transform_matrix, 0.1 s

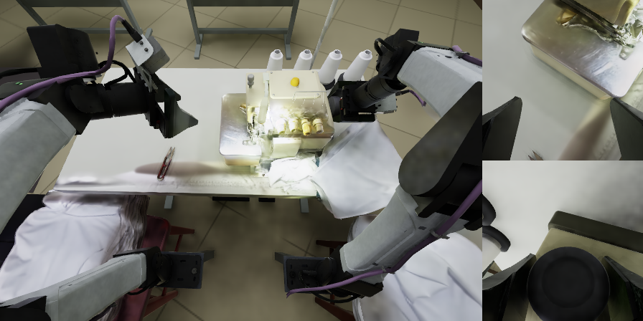R 459 -263 83, 32 9 -94, -94 -3 -33, 64. L 353 146 211, 52 -74 -43, -81 -59 3, 87. Camera 68 -3 554, 41 3 -91, 3 -100 -2
right matrix: 0.057 -0.944 0.324 0.459 -0.996 -0.029 0.090 -0.263 -0.076 -0.327 -0.942 0.083; gripper: 0.064
left matrix: 0.273 -0.807 0.525 0.353 -0.331 -0.591 -0.736 0.146 0.903 0.027 -0.428 0.211; gripper: 0.087

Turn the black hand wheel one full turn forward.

right matrix: 0.037 -0.992 0.117 0.455 -0.994 -0.025 0.108 -0.264 -0.105 -0.120 -0.987 0.082; gripper: 0.023
left matrix: 0.271 -0.807 0.524 0.353 -0.331 -0.590 -0.736 0.146 0.904 0.026 -0.427 0.211
